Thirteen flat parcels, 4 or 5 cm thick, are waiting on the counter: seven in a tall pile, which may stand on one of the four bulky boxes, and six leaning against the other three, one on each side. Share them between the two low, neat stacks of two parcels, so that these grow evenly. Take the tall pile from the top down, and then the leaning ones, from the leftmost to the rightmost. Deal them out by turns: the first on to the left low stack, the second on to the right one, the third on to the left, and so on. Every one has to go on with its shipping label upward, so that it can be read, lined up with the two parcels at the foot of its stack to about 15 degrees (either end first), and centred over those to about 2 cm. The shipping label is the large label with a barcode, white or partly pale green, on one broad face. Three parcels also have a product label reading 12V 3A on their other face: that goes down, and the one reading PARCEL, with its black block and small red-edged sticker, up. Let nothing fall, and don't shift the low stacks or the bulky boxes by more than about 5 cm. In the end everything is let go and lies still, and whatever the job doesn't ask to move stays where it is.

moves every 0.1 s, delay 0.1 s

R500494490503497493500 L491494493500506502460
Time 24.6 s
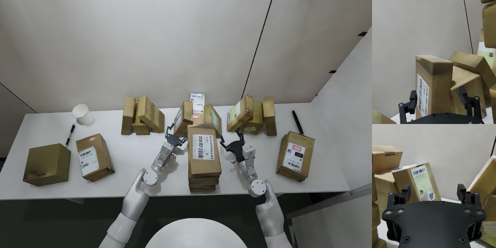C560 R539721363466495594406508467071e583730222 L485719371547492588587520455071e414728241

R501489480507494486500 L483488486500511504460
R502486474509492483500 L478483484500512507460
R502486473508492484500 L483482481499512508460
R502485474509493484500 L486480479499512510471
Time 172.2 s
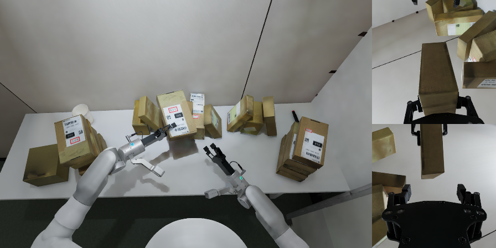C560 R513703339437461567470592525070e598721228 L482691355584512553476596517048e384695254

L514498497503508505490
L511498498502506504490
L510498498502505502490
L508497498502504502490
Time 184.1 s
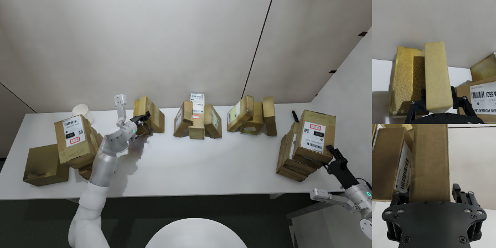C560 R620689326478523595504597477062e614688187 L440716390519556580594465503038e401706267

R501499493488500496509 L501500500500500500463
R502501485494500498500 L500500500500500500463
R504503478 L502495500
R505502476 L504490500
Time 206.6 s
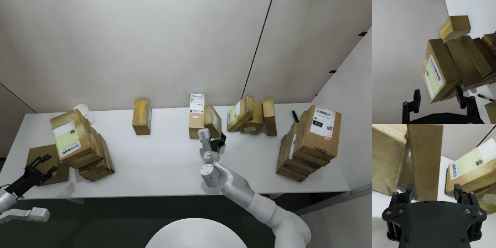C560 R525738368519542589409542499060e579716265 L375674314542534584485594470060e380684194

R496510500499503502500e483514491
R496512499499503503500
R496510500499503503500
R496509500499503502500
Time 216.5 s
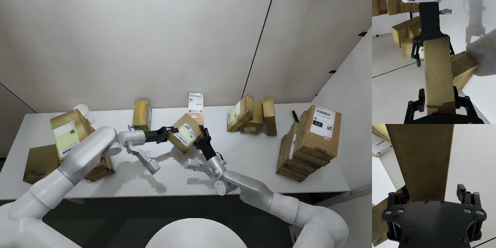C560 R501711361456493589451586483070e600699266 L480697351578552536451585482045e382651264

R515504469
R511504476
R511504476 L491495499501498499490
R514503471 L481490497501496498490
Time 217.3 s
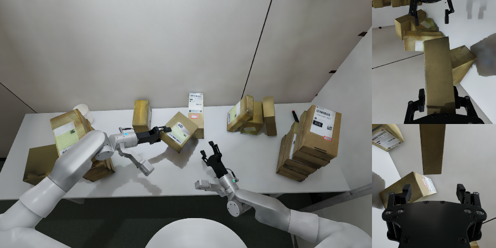C560 R514712342454497589462591484066e614692253 L471692350576549543456587480045e377653255

R528492496505499482500 L472485495502493497490
R529492500505499482500 L473486494502493497490
R529493503505500482500 L472486494502493498490
R529493505506501482500 L472486494503494498490
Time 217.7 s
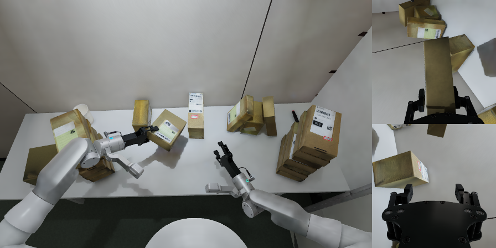C560 R526709341453503588488599490065e622680246 L459687348573545551461589478045e373656244

R528494507506502481500 L472486495503493498490
R528494510505502481500 L473488494502493498490
R527494512505502482500 L473487494502493498490
R526495514506502482500 L472487494503492498490
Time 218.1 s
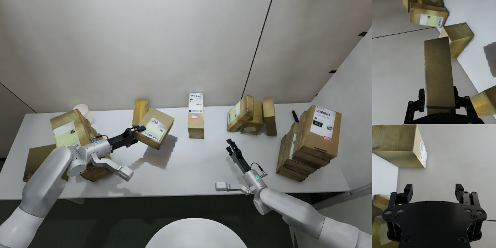C560 R537708345457509590515599497065e625674241 L448682346569541560466591477045e370660234

R526496515506503482500 L472487494503492497490
R525496516506504482500 L472488494502492498490
R523496517506504482500 L472487494502492498490
R521497518505504483500 L473486494503492498490
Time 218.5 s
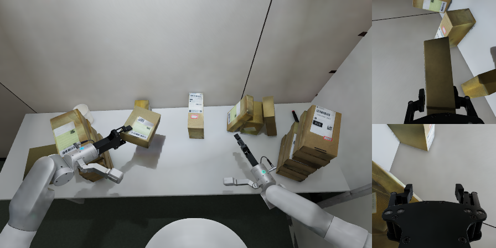C560 R547707351464513593542591504065e626671239 L436677344563537569472593476045e370664224

R521498519505505483500e499503503 L472488494503491498490
R518498519505506482500e498506507 L472488494503491498490
R516500519505506483500 L472488493503491498490e504520481
R512502519505506483500 L472488493503491498490e505521483
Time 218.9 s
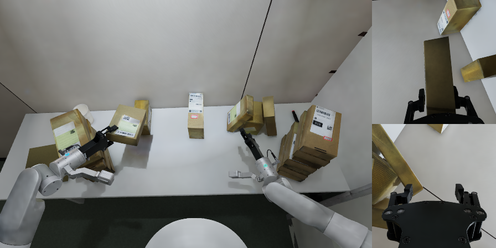C560 R555706358475514596564576505065e625672242 L424672342554533577477594476045e371669215

R512503519504507483500 L473487494503491497490
R508505519503507484500 L473489494503491497490
R507506521503508483500 L472489494503490498490
R505508521502508483500 L472490494502490498490
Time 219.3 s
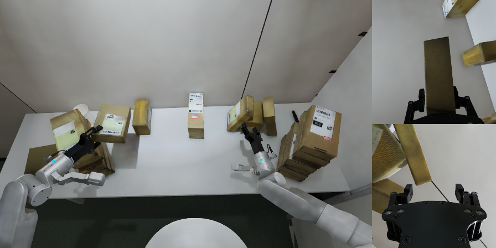C560 R560709366490514599582557500065e621674250 L413668340545527585484596477045e373676209

R503510521502508484500 L472489493503490498490
R501512521501509485500 L471489493503490498490
R500514521500509485500 L469490493503490498490
R498507513501505491500 L467491493504489498490
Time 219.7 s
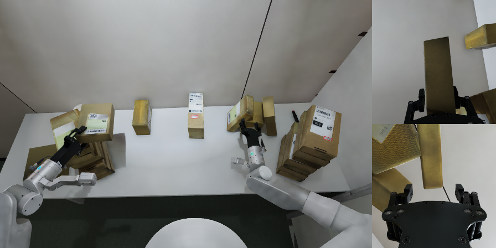C560 R562713375507513599592537489065e616676260 L401663337533523592491597479045e375681203

R499502504 L465492492504489498490
L468492492504490498490e508516492
L477493495503492499490e506513497
L481496496502494499490
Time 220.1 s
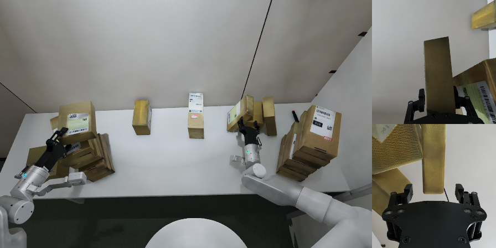C560 R561714376508513599593535488065e614677263 L388660335520517597496599483045e378685200

L482498496502495500490
L482498496502495500490
L484498497501496499490
L487498497501497499490
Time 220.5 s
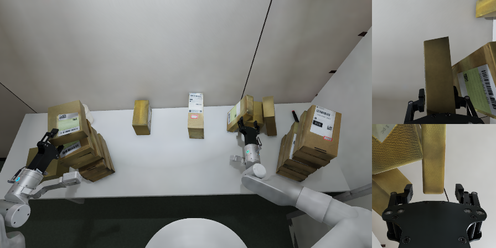C560 R561714376508512599593535488065e614677263 L382660334514515598497599485045e379687198

L489499498501497500490
L491499498
L491499498501498500490
L491499498501497500490
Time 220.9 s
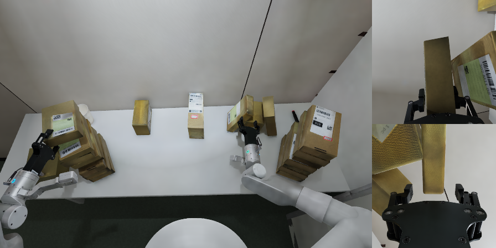C560 R561714376508512599593535488065e614677263 L378659333511514598498599486045e379688198

L492499498
L495499499
L497499500
hold
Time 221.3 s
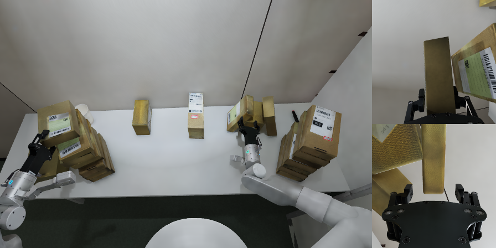C560 R561714376508512599593535488065e613677263 L376659333509514599499599487045e380688197

hold
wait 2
R500502515 L500510501
R501504530 L499520502500499500490
R502504537 L499529503
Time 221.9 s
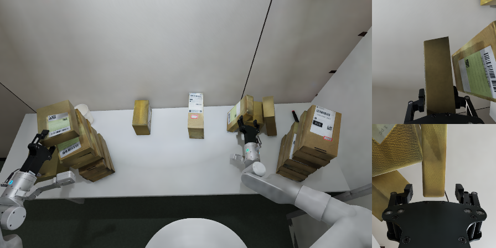C560 R561715381508513599593535488065e612678265 L375661333508513599498599488045e380689197

R503502526 L502522502
R502501516 L502514501
R501501513 L502509500
R500500509500500501460 L502506500495500500514
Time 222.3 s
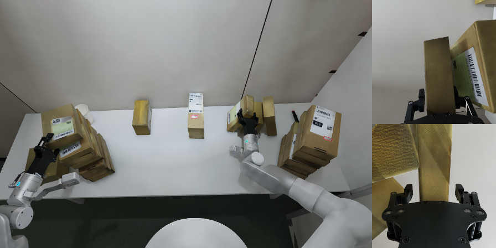C560 R562716390508512599593535488065e608679269 L375667334508513599499599487045e381689196

R500500503500500501460 L502503501490500501512
R499500500499500500460 L502502501485500501522
R499500500499499500462 L499498501482500501514
R499500500500499500462 L499499493489500501509
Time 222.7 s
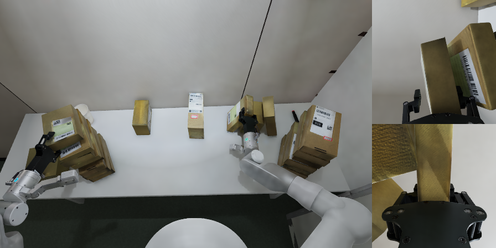C560 R563715391508513599593535488040e607679270 L376668333508532594498595468066e379686198

R499501500500500500462 L498499485
R498495500 L498504477
R496490500 L499503475
R493479501 L499494475503500500500
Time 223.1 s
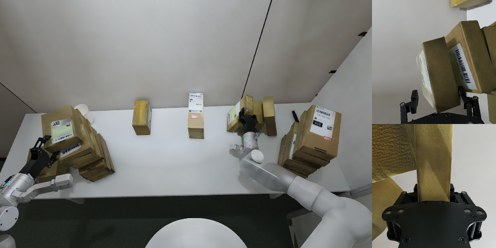C560 R562715390508514599593535488040e608678270 L375667326508534594497594466068e380687197

R492469502 L499484476506500500500e513519490
R489464495500496506490 L515487484507504497500e513520494
R487467486498491512490 L531492493509508494500
R492474487499493510490 L528500497506507495500
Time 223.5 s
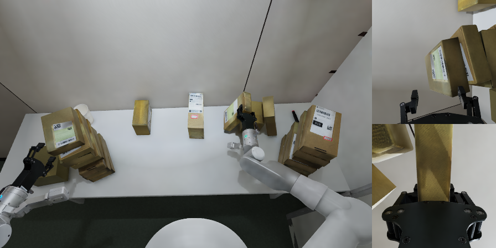C560 R557705388501517598590542492040e611675268 L380661319514523596500597477068e384693193

R492474486499493510490 L528502498505508495500
R488473482497490514490 L535501499507511494500
R494476488499494509490 L524503500504507496500
R495477488498494509490 L523503501504507496500
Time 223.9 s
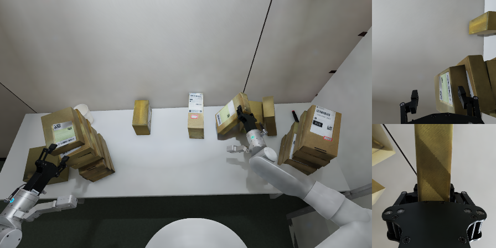C560 R554697382488520597584555499040e617672260 L390661318526514596504599485068e388698192

R490477483494491513490 L531501502506510494500
R490469481494491515490 L536504502506512493500
R489470481494491515490e510497481 L535504502505511494500
R489473481493491515490e509498483 L535504503505511494500
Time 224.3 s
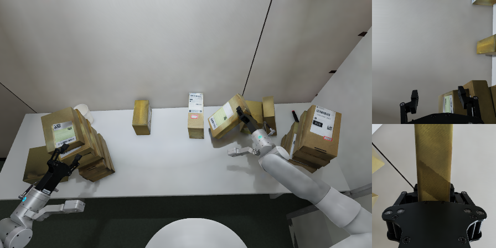C560 R548689374470527592570571502040e621669253 L403660319540502592510599493068e389701192

R490475481492492515490 L535504503505512493500
R490476481491492514490 L534506504504512493500
R489474481491492513490 L533506504503511494500e501509510
R489474482491492513490 L533506504503511494500e500508512
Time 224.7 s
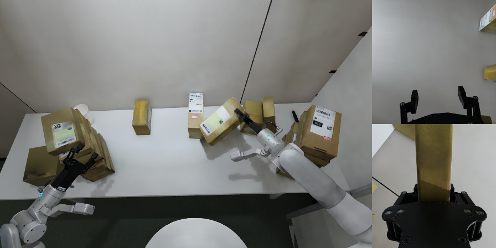C560 R543682365453532582554584497040e623668248 L417661320554492584518598498068e390703194

R488475481490492512490 L533504504503511494500
R488477482489492511490 L533507504502512494500
R487476482488492511490 L534507504502512494500
R486477481487492510490 L534508504501512494500
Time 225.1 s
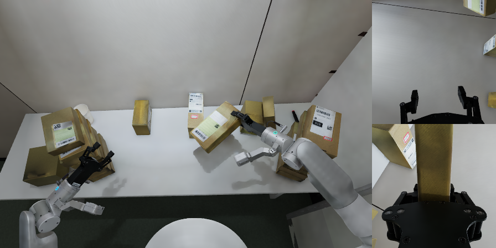C560 R537675357438537569539591486040e623666248 L430661321566482573527596499068e388704200

R484476481488491509490 L535508503501512495500
R482477481488490508490 L535508503501512495500
R482478481487489507490 L536508503500513494500
R480480480487488506490 L536508503500513495500
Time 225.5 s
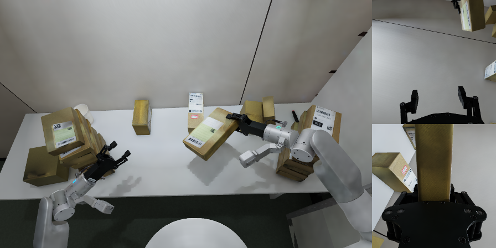C560 R529668347424542550532591472040e622664251 L444663322576475560535594496068e385704207

R480481481488488505490 L536508502500513496500
R484486487492490504490 L537508502499514496500
R489489492496493503490 L537509502498515496500
R495493496497497501490 L527507502499511497500e499504524
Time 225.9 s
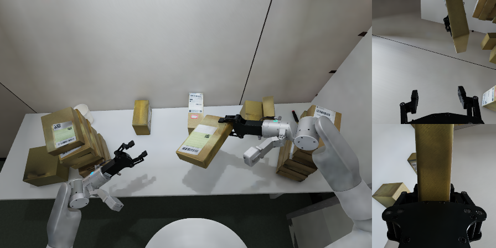C560 R522664341416544532532588464040e619663257 L458666322584470545539591488068e383704218

R498494499 L527506502498511498500e502506526
R500495501 L533506502498514497500
R500496501 L530505501498512498500
R500496501 L529505502498512499500
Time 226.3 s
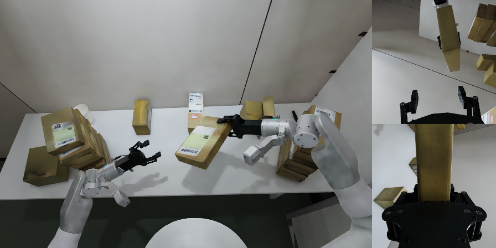C560 R522664341416544531532587464040e618663258 L469668323589468531539590480068e384706230

R500497500 L528506502498513499500
R500498500 L525505503498512499500
L517503502499508499500
L514503501499507500500
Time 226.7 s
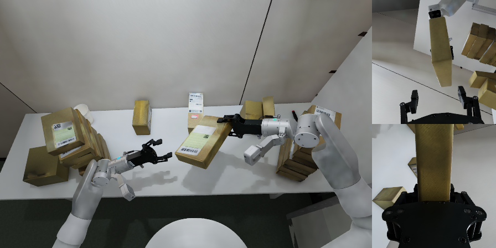C560 R522663341416544531532588464040e618663258 L478669323593467518537589472068e387707240

L514504501498507501500
L513504502498506501500
L511503501499505500500
L509503501499505500500
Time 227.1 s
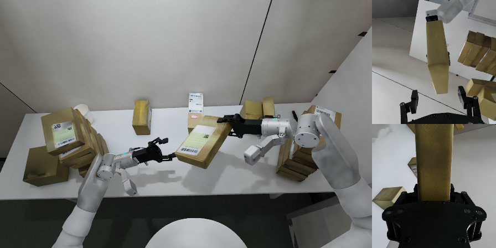C560 R522663341416544531532588464040e618663258 L482670324594468511534588468068e389708246

L509503501499505500500
L509504501499504500500
L510504500499504500500
L507503500499503501500
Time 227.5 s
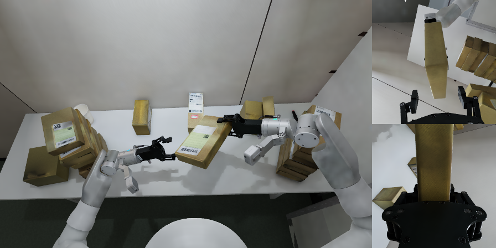C560 R522663341416544531532588464040e618663258 L485670324594468506532588465068e391708250

L503502500
L502503499e504505500
L502504499e504505499
L501502500
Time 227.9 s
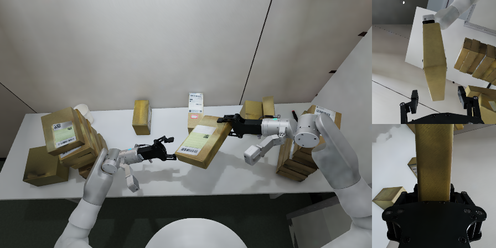C560 R522663341416544531532588464040e618663258 L486670324595468505531588465068e392708251

L501503500
L501503499
hold
hold
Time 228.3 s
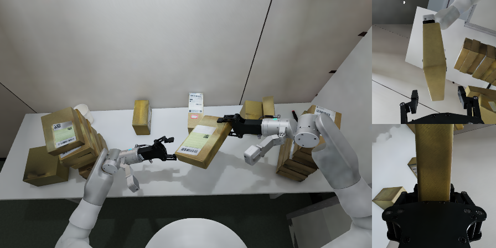C560 R522663341416544531532588464040e618663258 L486670324595468505531588465068e392709251

hold
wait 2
L512496501
L522492502
L522490500
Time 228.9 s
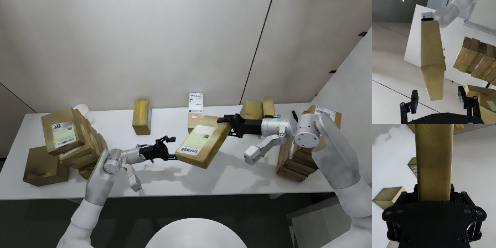C560 R522663341416544531532588464040e618663258 L490670325595469506531588464068e394710252

L518492499
L516494499
L514494499
L511495499
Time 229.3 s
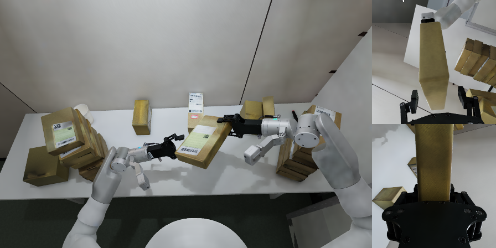C560 R522663341416544531532588464040e618663258 L496668325595469505531588464068e397712255

L509495499
L506497499
L506497499
L508497499
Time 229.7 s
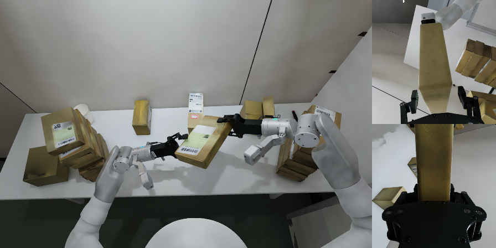C560 R522663341416544531532588464040e618663258 L498667326595469505531588464068e399712256

L509496499
L507497499
L504498499500500500460
L502499499500500500460
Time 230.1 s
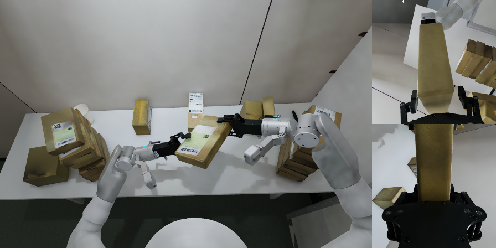C560 R522663341416544531532588464040e618663258 L501666326595469506531588464057e400713257

L502499498501500500460
L501500498501500500463
L501500498500500500462
L501500499500500500462
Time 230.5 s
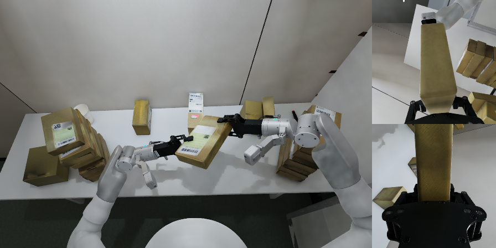C560 R522663341416544531532588464040e618663258 L501665326595468506532588465039e400713257

hold
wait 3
R499500500500500501532
R499500500500500501532
R500501499500500500528
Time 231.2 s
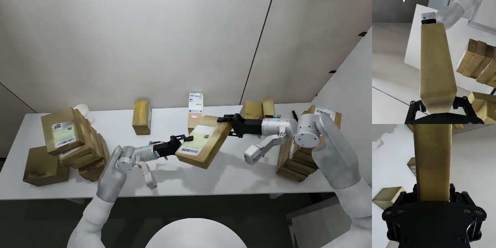C560 R522662341415542532530588464061e618663258 L501666325595469506531588465039e400713257

R501504499500499499510 L499499501
R501503500 L498498501
R501502501 L498498501
L499499501
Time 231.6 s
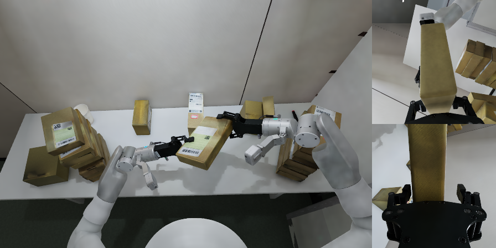C560 R522662341415543531531588465070e619663258 L501666325595469506531588464039e400713257

hold
R506498497
R513494495
R524487492
R530482490
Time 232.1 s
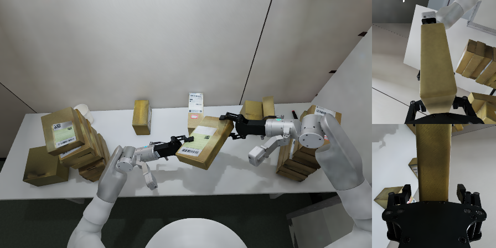C560 R526661338415543530532588464070e620663255 L501666325595468506532588465039e401713257

R523485494
R522486494 L506496507502494502490
R527484491 L512493513505488504490
R525485494 L510491507504491502490
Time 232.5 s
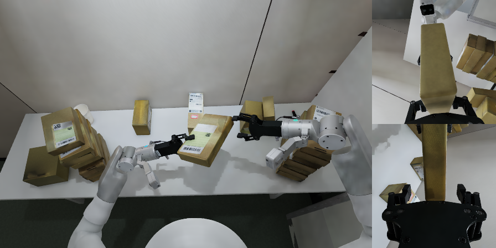C560 R537656335415543530532588464070e623662248 L503665329595471514531590471039e402714257

R517488489508505502500 L512491508504490502490
R515490482514508505500 L515491515505486504490
R516494481516509505500 L518487514506485505490
R514498485516509504500 L518486514506484505490
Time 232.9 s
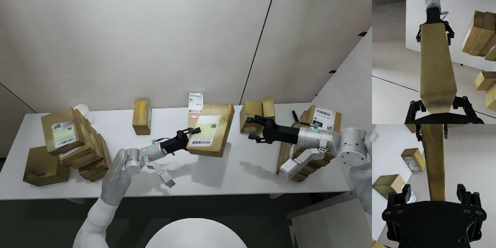C560 R544651330417532545524594477070e627662234 L508662335592476531531594483039e405715259

R511499491516509504500 L519486513506485505490
R509502497515509504500 L520487513505485506490
R507501502514509503500 L519486512504486506490
R505498505512507502500 L517488508504489505490
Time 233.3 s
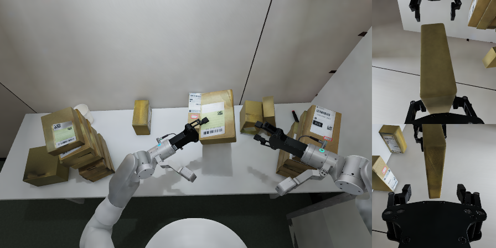C560 R548650329423515562517599497070e628661218 L515658343584481550525597496039e410715264

R503497505509505502500 L514490506504492504490
R502499503504503501500 L512493505502493504490
L510493504502494503490
L508494502502496502490
